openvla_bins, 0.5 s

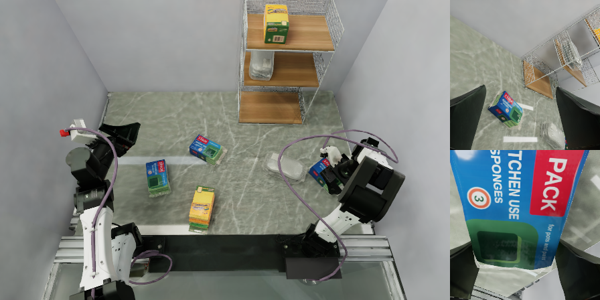R 444 134 1019, -18 34 93, 77 -53 34, 84. L -302 -60 805, 14 -84 53, 68 -30 -67, 85. Camera 974, 1 -51 -86

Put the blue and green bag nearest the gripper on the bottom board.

128 128 128 128 128 129 254 128 128 128 128 128 128 255
